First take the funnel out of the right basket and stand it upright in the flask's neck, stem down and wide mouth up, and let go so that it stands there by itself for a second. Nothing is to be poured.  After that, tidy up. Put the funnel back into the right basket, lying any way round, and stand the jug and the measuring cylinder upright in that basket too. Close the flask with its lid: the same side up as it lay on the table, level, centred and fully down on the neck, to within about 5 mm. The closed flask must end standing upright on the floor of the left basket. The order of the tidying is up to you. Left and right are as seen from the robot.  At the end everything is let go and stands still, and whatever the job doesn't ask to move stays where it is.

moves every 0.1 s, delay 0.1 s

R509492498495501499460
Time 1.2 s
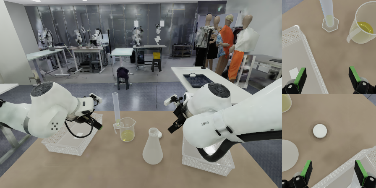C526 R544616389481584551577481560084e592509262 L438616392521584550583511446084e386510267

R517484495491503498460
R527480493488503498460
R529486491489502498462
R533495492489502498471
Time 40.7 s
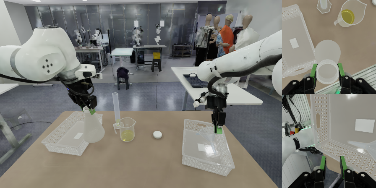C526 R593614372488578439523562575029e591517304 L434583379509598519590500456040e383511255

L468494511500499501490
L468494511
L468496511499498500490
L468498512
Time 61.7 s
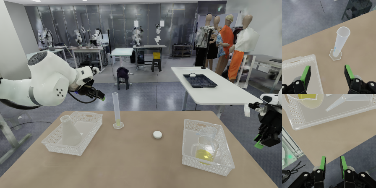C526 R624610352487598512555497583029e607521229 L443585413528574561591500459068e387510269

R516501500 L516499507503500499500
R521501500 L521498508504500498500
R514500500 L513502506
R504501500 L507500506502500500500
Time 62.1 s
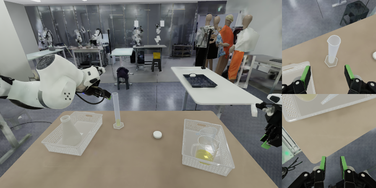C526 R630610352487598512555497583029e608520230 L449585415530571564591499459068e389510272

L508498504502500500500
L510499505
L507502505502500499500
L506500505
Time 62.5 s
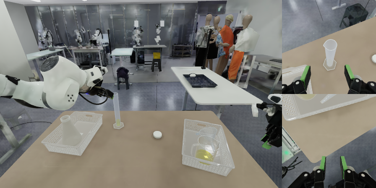C526 R630611352487598512555497583029e608520231 L453584416530569566591500458068e390510274

L507501503
L508500503501500499500
L506500504
L502501503
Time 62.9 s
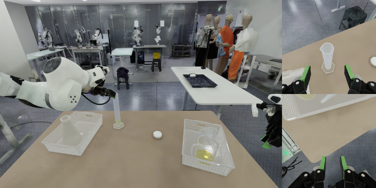C526 R630611352487598512555497583029e608520231 L455584417531567567591500458068e391510275

hold
hold
hold
hold
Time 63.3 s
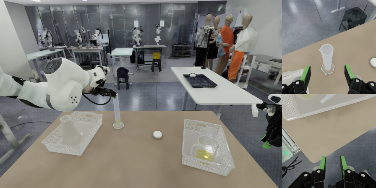C526 R630611352487599512555497583029e608520231 L455584417531567567591500458068e392510278

L503508508500500500494
L507515515500500500494
L510520521500500500495
L508516519
L506510514
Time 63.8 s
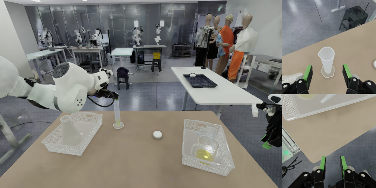C526 R630611352487599512555497583029e608520231 L458591423531567567591500458062e394511284

L503506507
L503506506
L503506507
L504506508
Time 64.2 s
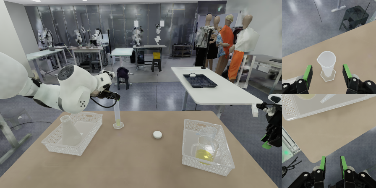C526 R630611352487599512555497583029e608520231 L460593426531567567591500458062e395512289

L503506508
L502505506
L502504506
L503505506
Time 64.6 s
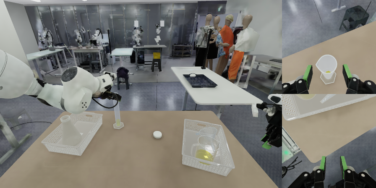C526 R630611352487599512555497583029e607520231 L461596428531567567591500458062e396513292

L502503505
L501502502
hold
hold
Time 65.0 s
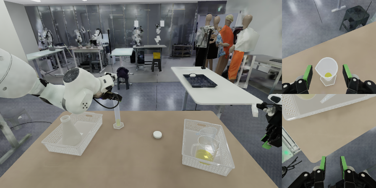C526 R630611352487599512555497583029e607520231 L461597429531567567591500458062e396513294

hold
L500500500501500500460
L500500500501500500460
L500500500500500500460
L500500500500500500460
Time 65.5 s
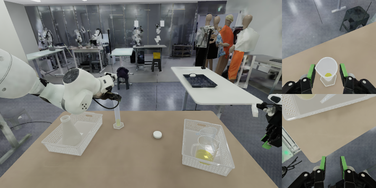C526 R630611352487599512555497583029e607520231 L461597429531567568591500458041e396513294

L501500500500500500460
L500500500500500500467
L500500500500500500467
L500500500500500500467
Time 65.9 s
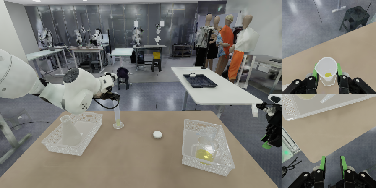C526 R630611352487599512555497583029e607520231 L461597429531567567591500458033e396513294

hold
hold
L507488499
L513477497500501500490
L523477494500503501490
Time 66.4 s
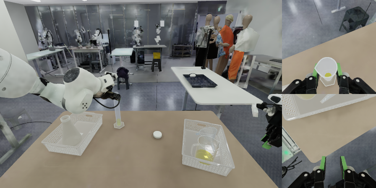C526 R630611352487599512555497583029e607520231 L465591428532567567590500457033e397513293

L528487493499504501490
L533496493500504500490
L533493495500504499490
L531491494500503500490
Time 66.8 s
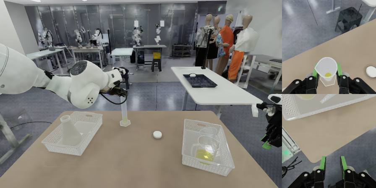C526 R630611352487599512555497583029e607520231 L478588425536567565587500451033e398513293

L532492494499504500490
L532493494500504500490
L532493495500504500490
L532492494500503500490
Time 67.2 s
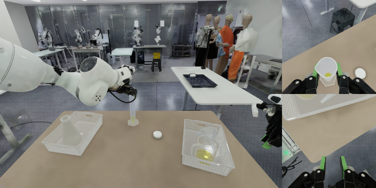C526 R630611352487599512555497583029e607520231 L490585422540567563585500447033e401514294

L532491494500503500490
L532492494500504500490
L531493495500504500490
L532492495500504501490
